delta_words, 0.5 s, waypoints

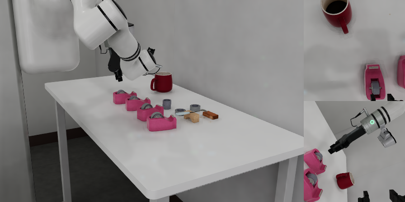R -11 221 1231, 6 14 99, 33 -94 12, 45. L -141 328 1409, 17 98 7, 36 0 -93, 29. Camera 440, 0 29 96, 100 0 0

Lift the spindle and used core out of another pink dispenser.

R left 17 up 21 away 18 tipaway 11 ccw 9 tipright 16 open 1 L right 0 tipaway 0 close 1
